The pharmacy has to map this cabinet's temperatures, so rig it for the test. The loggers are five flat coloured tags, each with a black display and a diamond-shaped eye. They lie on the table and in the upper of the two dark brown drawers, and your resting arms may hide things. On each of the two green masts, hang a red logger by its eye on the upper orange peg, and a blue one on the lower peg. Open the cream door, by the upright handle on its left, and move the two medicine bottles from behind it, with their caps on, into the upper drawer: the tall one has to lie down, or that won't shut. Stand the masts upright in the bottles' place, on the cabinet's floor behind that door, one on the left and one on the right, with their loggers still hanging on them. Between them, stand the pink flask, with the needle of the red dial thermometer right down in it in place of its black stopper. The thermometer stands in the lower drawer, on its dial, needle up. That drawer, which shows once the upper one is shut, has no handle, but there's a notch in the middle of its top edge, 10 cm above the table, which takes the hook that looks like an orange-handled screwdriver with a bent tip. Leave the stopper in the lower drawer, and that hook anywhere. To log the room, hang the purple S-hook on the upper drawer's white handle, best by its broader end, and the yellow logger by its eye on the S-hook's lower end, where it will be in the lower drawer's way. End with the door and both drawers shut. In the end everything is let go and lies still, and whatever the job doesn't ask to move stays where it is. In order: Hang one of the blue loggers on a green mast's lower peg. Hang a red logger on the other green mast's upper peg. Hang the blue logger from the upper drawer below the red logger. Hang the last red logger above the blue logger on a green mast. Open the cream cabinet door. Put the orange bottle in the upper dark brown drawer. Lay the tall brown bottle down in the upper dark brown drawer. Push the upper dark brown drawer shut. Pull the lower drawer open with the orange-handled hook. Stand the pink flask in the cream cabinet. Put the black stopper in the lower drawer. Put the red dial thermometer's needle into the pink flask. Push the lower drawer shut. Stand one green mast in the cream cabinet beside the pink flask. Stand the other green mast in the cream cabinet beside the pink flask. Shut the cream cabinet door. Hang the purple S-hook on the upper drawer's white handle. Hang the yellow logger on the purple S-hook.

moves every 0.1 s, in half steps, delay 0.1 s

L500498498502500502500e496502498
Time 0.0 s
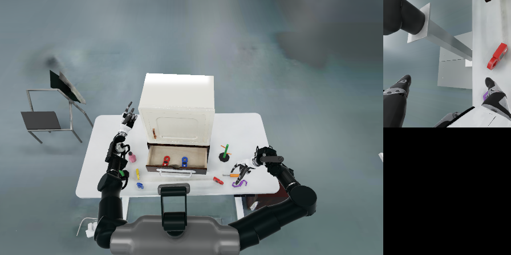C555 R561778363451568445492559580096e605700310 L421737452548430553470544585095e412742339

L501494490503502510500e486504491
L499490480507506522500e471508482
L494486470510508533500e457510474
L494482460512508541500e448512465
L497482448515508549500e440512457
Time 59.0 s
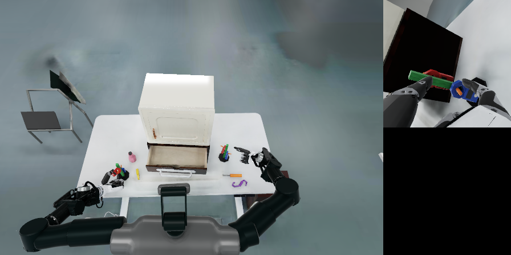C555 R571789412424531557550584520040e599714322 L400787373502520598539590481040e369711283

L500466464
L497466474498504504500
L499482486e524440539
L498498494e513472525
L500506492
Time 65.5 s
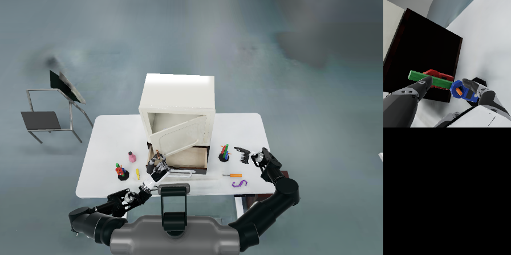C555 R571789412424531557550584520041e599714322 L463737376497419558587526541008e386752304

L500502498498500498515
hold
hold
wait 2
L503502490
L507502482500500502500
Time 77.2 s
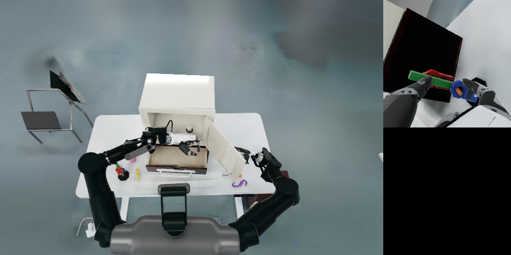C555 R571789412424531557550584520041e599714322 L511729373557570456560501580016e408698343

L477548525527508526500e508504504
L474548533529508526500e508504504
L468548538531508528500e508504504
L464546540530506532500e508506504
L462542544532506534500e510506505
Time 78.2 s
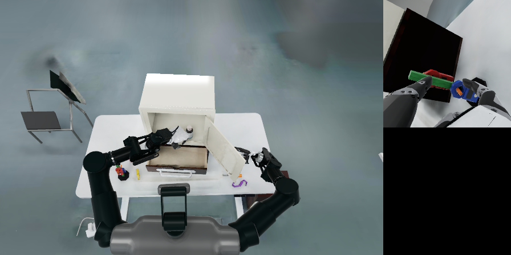C555 R571789412424531557550584520041e599714322 L490749396501600506572495569016e411700344

L457506550530504534500e508506504
L459502546528504534500e510506505
L464496544528502530500e508504504
L466492540525500527500e506504502
L470488534523500525500e506504502
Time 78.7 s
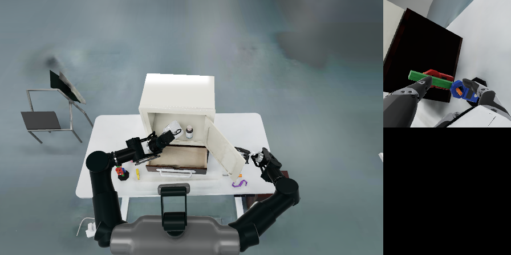C555 R571789412424531557550584520041e599714322 L478748410472590534575498566016e413701345

L476486529521502521500e506504502
L481488525517502517500e504504502
L485492517513500515500e504504502
L489494511509500511500e504504502
L496496506504500506500e504502502
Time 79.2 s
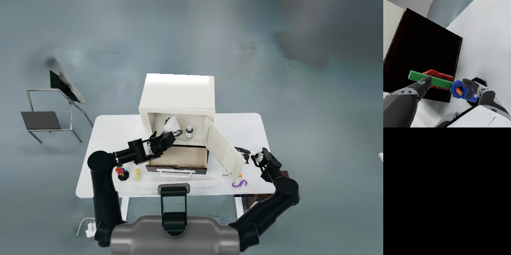C555 R571789412424531557550584520041e599714322 L471744417458577549575500566016e414701345

Le502502500
hold
hold
hold
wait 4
L498510504500500500530
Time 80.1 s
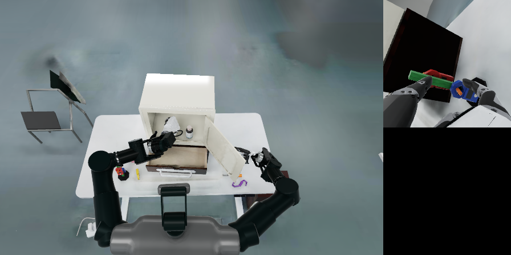C555 R571789412424531557550584520041e599714322 L471744417457576549575501566016e414702346

L496520506500500500530
L489536509500500500516
L487544513500500498505
L485540511e496500500
L488528507e500492498
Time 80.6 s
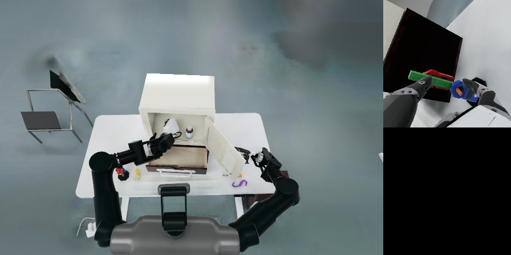C555 R571789412424531557550584520042e599714322 L470751419458576549576500565037e413705346

L492506508502498502460
L496500504502500500460
L500498502502500500483
L498498500500500500482
L498500500500500500482
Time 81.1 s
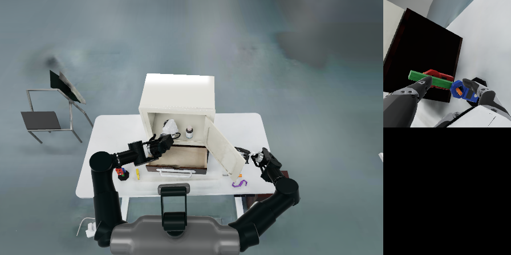C555 R571789412424531557550584520042e599714322 L469754420457576549575500566022e413704346

L498492500
L498482500
L500464500
L500450500
L500442502
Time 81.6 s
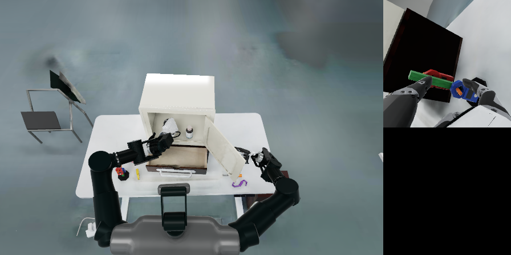C555 R571789412424531557550584520042e599714322 L469750420457576549575500566022e413701345

L498440502e505452488
L498440502e505450486
L496438506
L496454504
L496468502
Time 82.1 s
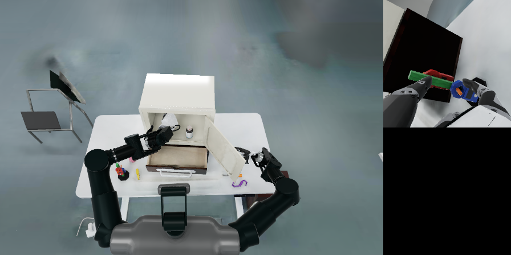C555 R571789412424531557550584520042e599714322 L469736420458576549576500565022e414692343

L498484502
L498492502
hold
Le502490496
Le502490496
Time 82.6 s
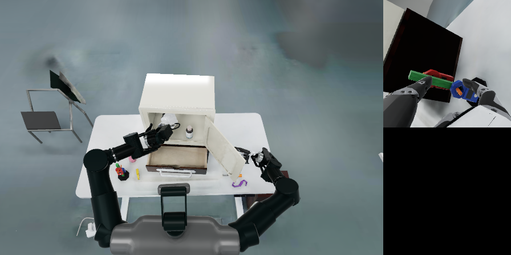C555 R571789412424531557550584520042e599714322 L469734420457576549575500566022e414691342

L498494502
hold
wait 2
L553512479500518502490e512508507
L665540419496560502490e535532522
L747560351492592502490e554554531
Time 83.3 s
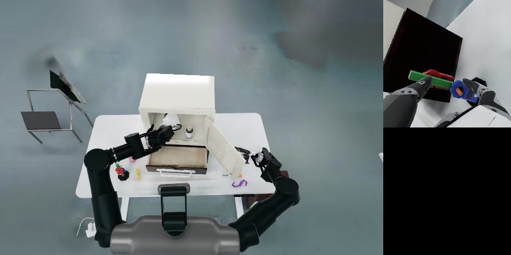C555 R571789412424531557550584520042e599714322 L477735417462575554582500557022e416691343

L700550353494578500490e547550525
L591526421496536498490e523526511
L519508481498508498490
hold
hold
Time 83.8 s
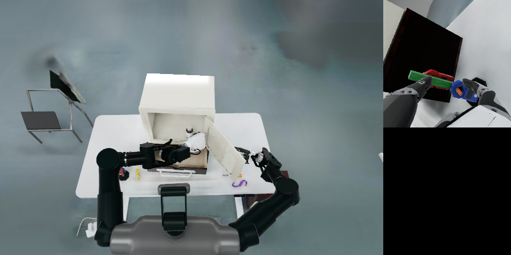C555 R571789412424531557550584520042e599714322 L508742396487577563598501519022e423698347

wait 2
L500508500
L500514500
L500530498
L500542498498500500490
L500556496
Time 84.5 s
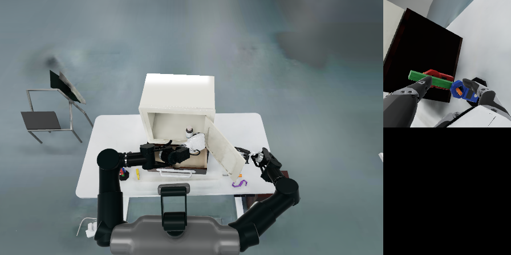C555 R571789412424531557550584520042e599714322 L508746397487577563598500520022e422701347

L502562496496500500490
L502566494
L502562496496502498490
L500556498e504514502
L498552500e508510502
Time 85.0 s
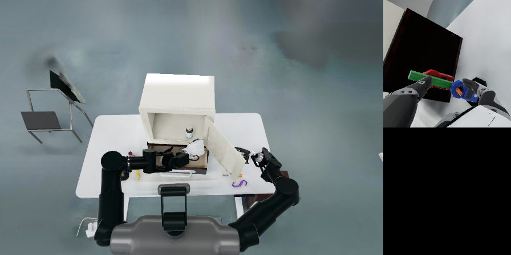C555 R571789412424531557550584520042e599714322 L508760396489579561598499519022e423708348

L500540500
L502536498
L502534498
L500532498
L500530498e510502501
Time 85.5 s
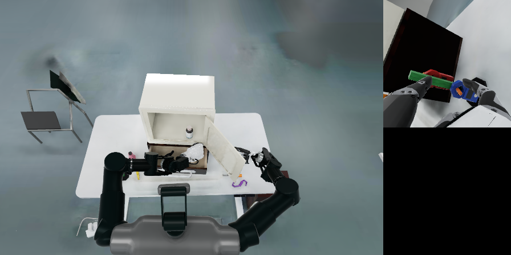C555 R571789412424531557550584520042e599714322 L508769396489579561598499519022e424712349

L500530498e512500501
L502524500
L502522500
L502518500
L500512500
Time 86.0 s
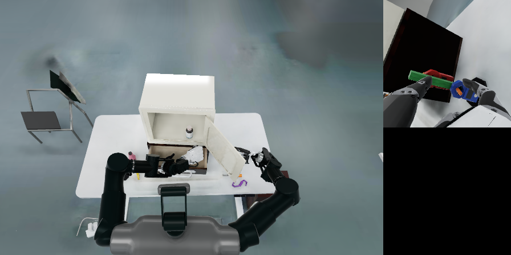C555 R571789412424531557550584520042e599714322 L508776396489579561598499519022e425713349

L500506500500500500526
L500504498500500500526
L502502500500500500516e506492500
L502502500500500500506e506492500
hold
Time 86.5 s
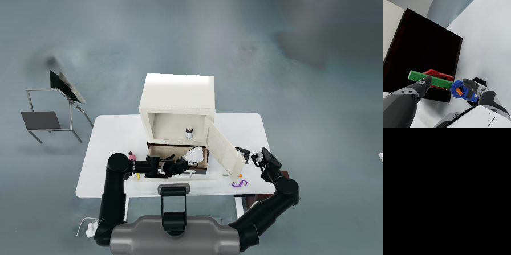C555 R571789412424531557550584520042e599714322 L508777396489579560598499519037e426714349

hold
hold
L502490496
L500478494
L503460490
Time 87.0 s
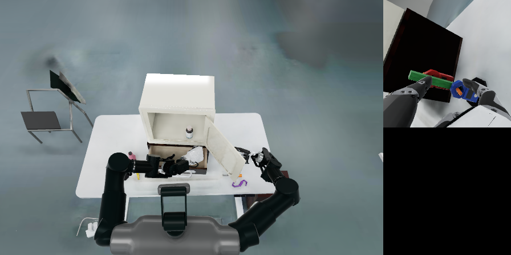C555 R571789412424531557550584520042e599714322 L508776396489579561598499519038e426712349

L501448490
L503454490
L500466494
L500484496
L500494498
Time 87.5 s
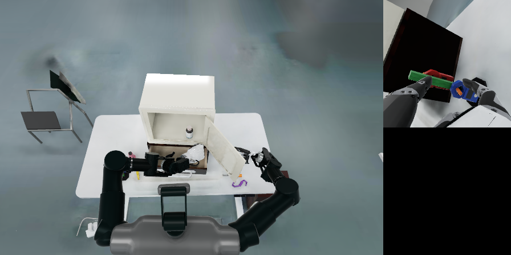C555 R571789412424531557550584520042e599714322 L508767394489579561598499519038e425707349

hold
hold
L502496496490498491500e492504500
L511486491470490466500e468518496
L514464493450480435500e442536493
L505432512441472415500e425548484
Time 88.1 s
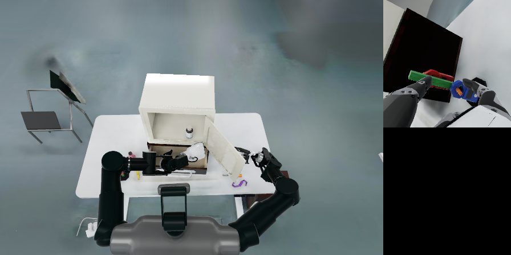C555 R571789412424531557550584520042e599714322 L511764391502588547596485524038e421709348

L486406537445470409500e421548478
L467402552460470420500e431540474
L464432544477478449500e455526479
L479476521491490481500e480512491
L492498508
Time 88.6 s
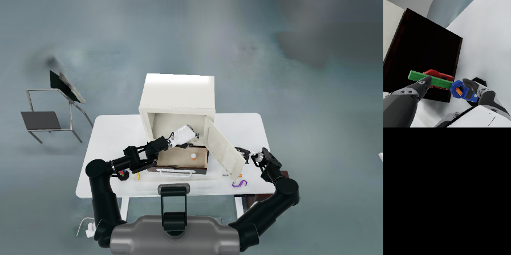C555 R571789412424531557550584520042e599714322 L509743398552583521565446554038e406718344

hold
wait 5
L500498504498498498500e500502500
L497494516490490491500e504504502
L496488532479480483500e508506502
L496482544471474474500e514508505
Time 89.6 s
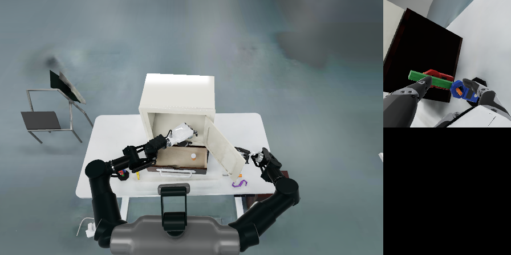C555 R571789412424531557550584520042e599714322 L507742401555581519558447561038e406719344

L491482552464470470500e516510505
L487488553458466468500e520512507
L485496551454464465500e520512507
L487502545450466465500e522512505
L488508537450470467500e522512505
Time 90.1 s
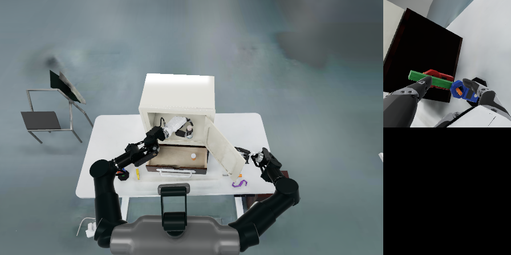C555 R571789412424531557550584520042e599714322 L504739415573568510521464591038e410721345

L493510526454476469500e518510505
L495512518459480476500e516510503
L497510510469484482500e514508503
L502508502481492489500e508504502
L504504500492498496500e504502500
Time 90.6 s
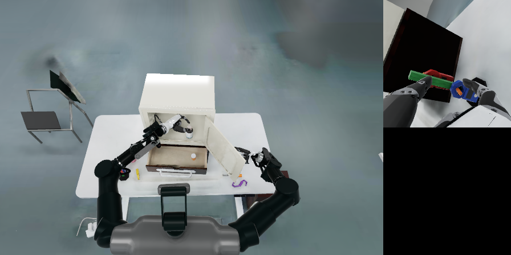C555 R571789412424531557550584520042e599714322 L501741420585553503498497600038e414723346

hold
L504500498
hold
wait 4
L500510500500500500518
L500520498500500500518
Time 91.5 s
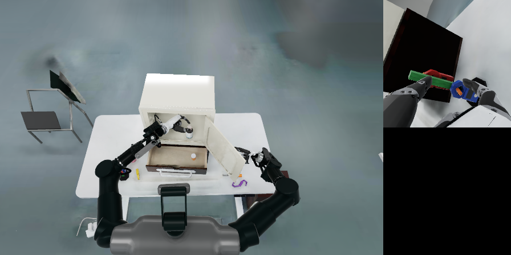C555 R571789412424531557550584520042e599714322 L502742420586552502498499600042e414724346

L500538498500500500510
L500548496
L500544494e494502498
L500532496e494494500
L496512502502500502460
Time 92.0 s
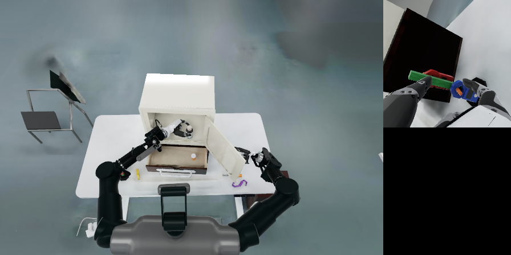C555 R571789412424531557550584520042e599714322 L502751419586551502498500600053e414727345

L498502502502500500460
L498500502500498500468
L496500502500498500471
L498500500500500500471
L500498500500500500471
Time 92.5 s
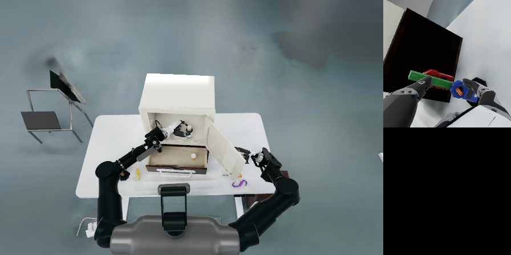C555 R571789412424531557550584520042e599714322 L502752420585552503497499600034e414726345

L498486500
L500474500
L500452500
L500438500
L500444500
L500458500e494458504
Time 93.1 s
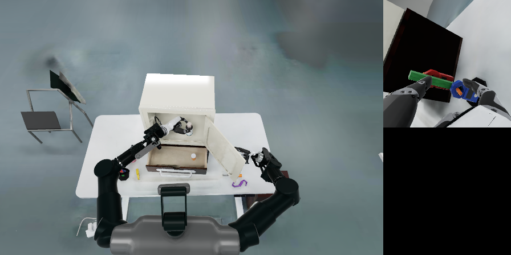C555 R571789412424531557550584520042e599714322 L501743420585552503497500600034e413722346

L500478500e494468502
L496486504
L498496502
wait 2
L507492490508510502490e494500498
L524482459524534507490e486502495
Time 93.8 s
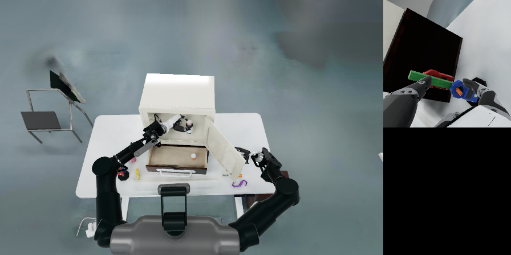C555 R571789412424531557550584520042e599714322 L502739419585552502499498600034e413717346

L539482414537558516490e476504493
L535496378539574522490e471504488
L520514363533578526490e471504488
L499526378525564525490e475504489
L492522419513540517490e482502491
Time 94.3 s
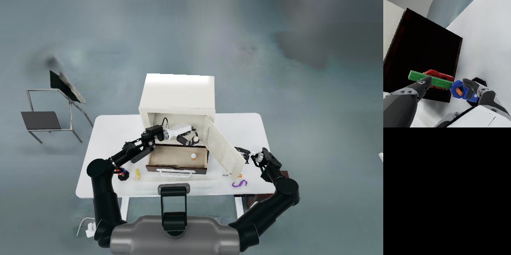C555 R571789412424531557550584520042e599714322 L509739393567570475555475580034e408718344

L494508468504516506490e492500496
L496500494
hold
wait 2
L501508490506506506490e502492502
L496532472518520529490e510470507
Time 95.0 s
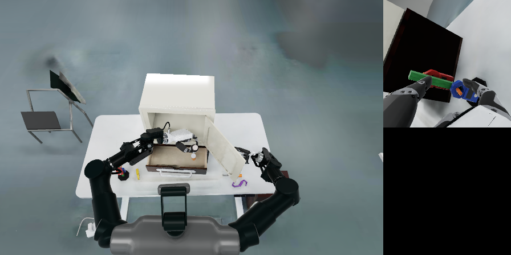C555 R571789412424531557550584520042e599714322 L508742385559575470566476571034e406717344

L476562457533534558490e520440509
L446574463542542580490e528414508
L405570487547540595490e532400500
L373546515547532599490e533396490
L360512534543520591490e529406482
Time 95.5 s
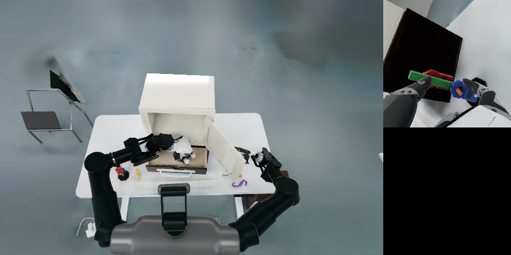C555 R571789412424531557550584520042e599714322 L491759380492599491590511543034e411701344

L376484541536510574490e523424479
L420478528522504545490e515452485
L471488512509502517490e506480492
L496496502
hold
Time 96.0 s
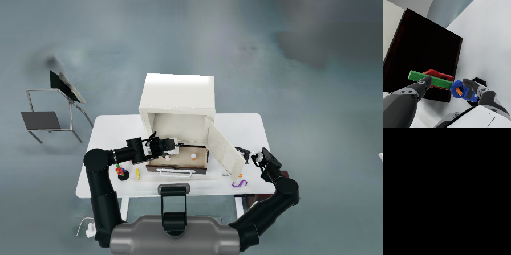C555 R571789412424531557550584520042e599714322 L469758386450586512581541543034e415687341

hold
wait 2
L500508502500502500490
L500514502498504498490
L500530500492506496490
L500542502488508491490e498504500
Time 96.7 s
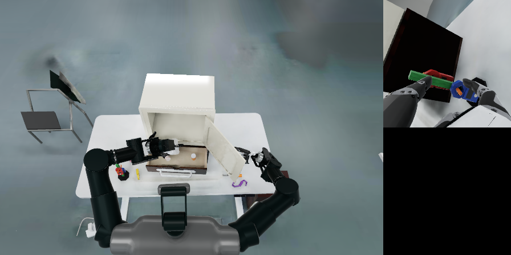C555 R571789412424531557550584520042e599714322 L470760386451586513582540540034e415687341

L498548502488508491490e498506502
L496544504492506494490
L498540504494504496490
L496536502
L500532500
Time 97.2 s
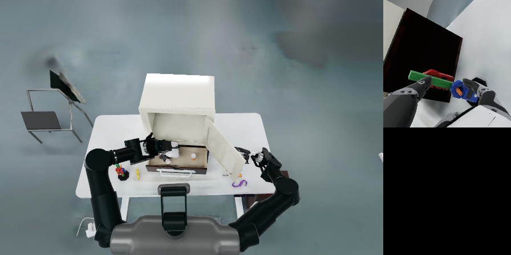C555 R571789412424531557550584520042e599714322 L470770387457590509587538532034e414691342

L502532498
L502530498
L500530498
L500528500
L500526500
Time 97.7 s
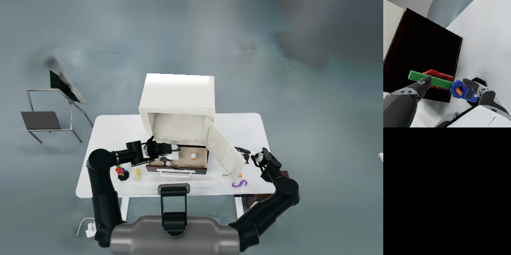C555 R571789412424531557550584520042e599714322 L470777387457590509587538532034e414694344

L500520500
L500514500
L502508500500500500530
L502506498500500500530
L500504498498502500520
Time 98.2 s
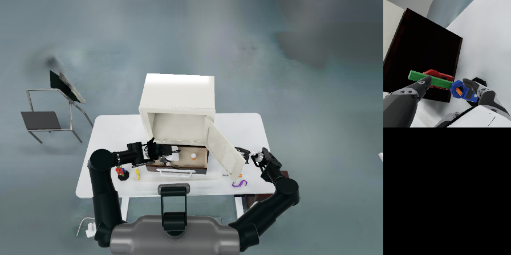C555 R571789412424531557550584520042e599714322 L470780387457590510587538532042e415696345

L500502498498502500506
hold
hold
hold
L502490500
L504480500
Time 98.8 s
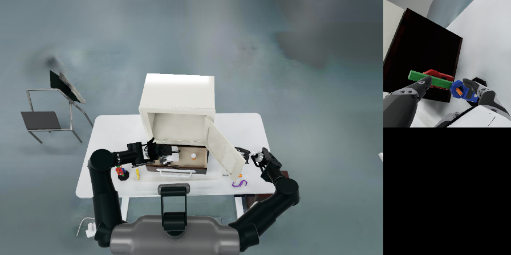C555 R571789412424531557550584520042e599714322 L470780386457590509587538531052e415696344

L508462500
L508448500
L508452500
L506464502
L504482500
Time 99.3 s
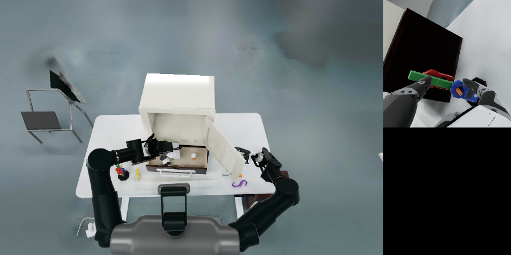C555 R571789412424531557550584520042e599714322 L471771386457590509587538531053e415691343

L502492502
hold
hold
L506502496498500494500e492506500
L525504489493500474500e468526498
L541504480487498449500e438550495
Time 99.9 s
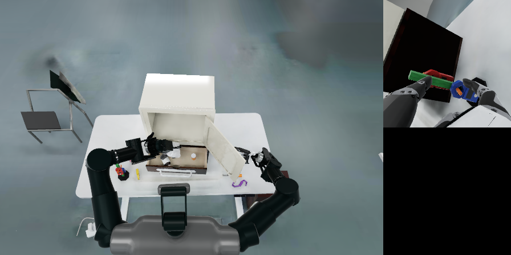C555 R571789412424531557550584520042e599714322 L473770386462592509589534530053e413692342

L543490484484494431500e415566483
L528468500488488423500e404574467
L501446516496480422500e403572451
L472436529502476428500e407564439
L448436533507476442500e423548436
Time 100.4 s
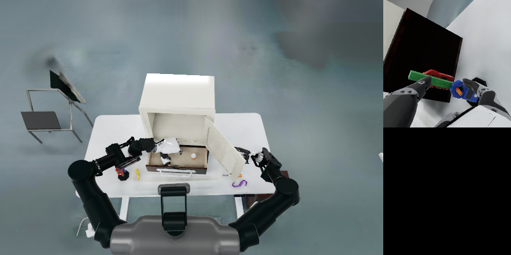C555 R571789412424531557550584520042e599714322 L482760386525597503590476537053e393707336

L444448527508478458500e443532443
L459470516507486476500e466518462
L482492505502494492500e487508483
L496500500
hold
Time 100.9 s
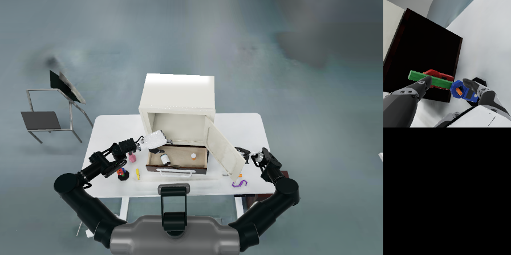C555 R571789412424531557550584520042e599714322 L474750392548587513575452545053e382714326

hold
hold
L502506492498502498500e498506498
L512522473496504492500e494516494
L523540447493508484500e491530487
L528554423487510477500e489544479
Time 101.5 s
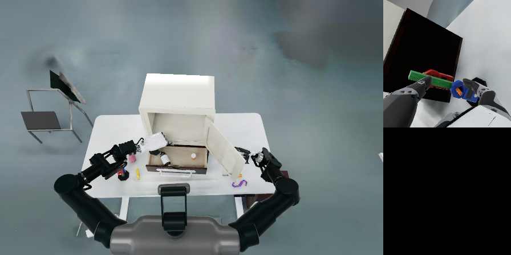C555 R571789412424531557550584520042e599714322 L475752388552585511574449544053e382716324

L531554406483510473500e488552471
L534544392482510467500e486556465
L532528390480506461500e486554457
L526514393478504461500e487550453
L519500405480500463500e489544453
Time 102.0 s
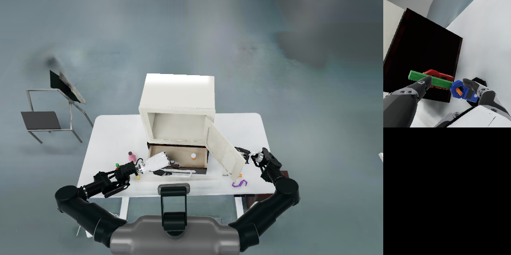C555 R571789412424531557550584520042e599714322 L483761364575566496560435547053e379728317

L512490423484496467500e490536455
L507486442487496473500e494526464
L502490466493498484500e497514478
L501496486496498494500e499506490
L502498496
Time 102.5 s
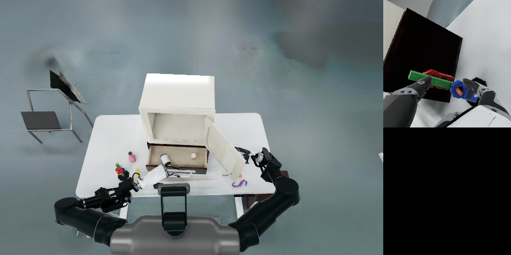C555 R571789412424531557550584520042e599714322 L486759349588548492544429555053e377735308

hold
hold
hold
L500500500e500504496
L498504504498494496500e501512490
L493510512496488496500e503524478
